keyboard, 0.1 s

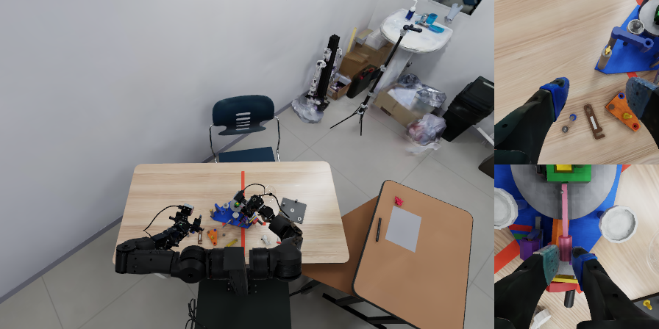R -8 1274 507, -19 96 20, 60 -5 80, 10. L -253 1154 438, 27 64 72, 94 0 -34, 50. Camera 1359, -1 85 53, 100 1 0

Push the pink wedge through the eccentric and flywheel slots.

R> a2 w1 x10
